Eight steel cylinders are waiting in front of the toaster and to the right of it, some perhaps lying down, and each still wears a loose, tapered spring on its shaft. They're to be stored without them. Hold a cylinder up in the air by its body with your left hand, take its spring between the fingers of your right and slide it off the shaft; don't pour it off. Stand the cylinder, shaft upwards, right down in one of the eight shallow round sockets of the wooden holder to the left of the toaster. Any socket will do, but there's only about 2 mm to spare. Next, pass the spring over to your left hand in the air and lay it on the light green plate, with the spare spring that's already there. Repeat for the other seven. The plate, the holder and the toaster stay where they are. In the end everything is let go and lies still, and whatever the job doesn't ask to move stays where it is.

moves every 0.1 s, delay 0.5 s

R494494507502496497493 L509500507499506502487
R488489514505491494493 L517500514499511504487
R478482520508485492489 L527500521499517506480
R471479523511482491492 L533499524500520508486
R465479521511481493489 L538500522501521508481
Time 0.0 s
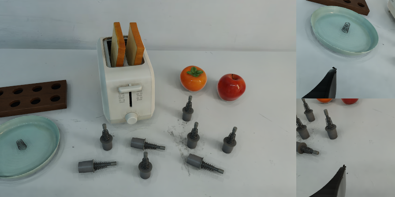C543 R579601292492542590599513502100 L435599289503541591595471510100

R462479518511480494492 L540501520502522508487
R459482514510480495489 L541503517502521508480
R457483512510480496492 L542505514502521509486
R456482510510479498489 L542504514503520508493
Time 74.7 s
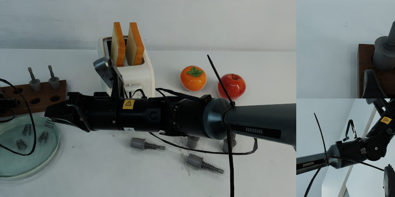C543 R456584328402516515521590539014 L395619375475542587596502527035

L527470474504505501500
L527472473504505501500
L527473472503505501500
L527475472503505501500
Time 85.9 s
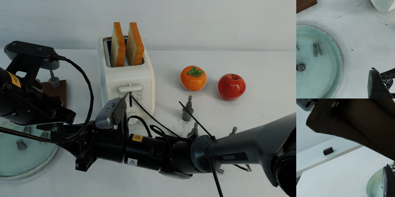C543 R457594324402495517515535593017 L458587327514587547595501470027

L501504501500500500483
L500504500500500500483
L500503500500500500491
L500502500
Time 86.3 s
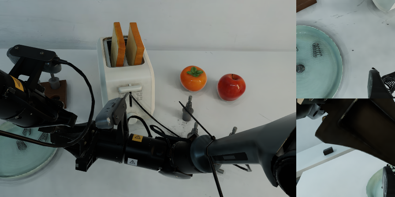C543 R457594324402495517515535593017 L458589328514587547595501470027

hold
hold
L500502500500500500507
hold
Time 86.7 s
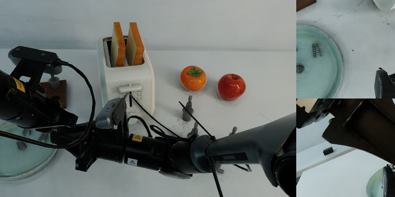C543 R457594324402495517515535593017 L458589328514587547595501470014

hold
hold
hold
hold
hold
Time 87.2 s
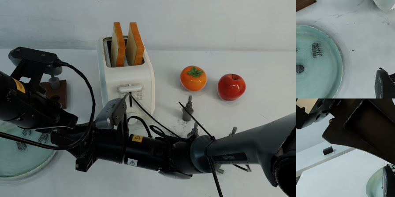C543 R457594324402495517515535593017 L458590328514587547595501470013

L500500500500500500514
L500500500500500500506
L500501499
L499501499
L499501499
L500500499
hold
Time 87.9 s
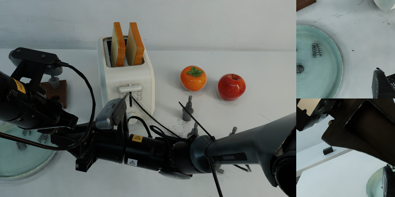C543 R457594324402495517515535593017 L458590328514587547595501470023

hold
L500498499501500500491
L500498499501500500491
L500498500500500500495
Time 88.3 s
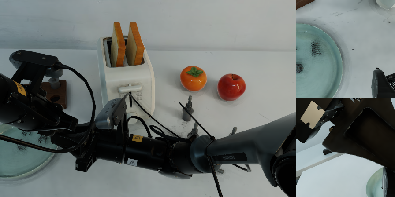C543 R457594324402495517515535593017 L458591328513588546595501470020

L499498500
L499498500
L500498499500500500506
hold
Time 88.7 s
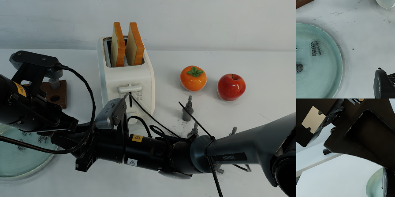C543 R457594324402495517515535593017 L458591328513588546595501470015

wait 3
R500500500500500500514
R500500500500500500513
R504501501500500500507 L490501504501499500500
R509501502 L482501508502498500500
R512501501 L472504513505495500500
R514504500499501499500 L469507515508492499500
R515506499 L467510517510489498500
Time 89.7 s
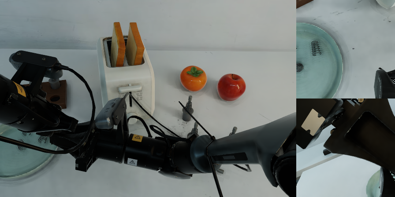C543 R457594324402495517515534593029 L458591327513588546595501470014

R514506498 L467510518512488498500
R515505498500500497500 L467511519513487498500
R516503499501500497500 L467512519513487498500
R517503499501500497500 L467514520513487499500
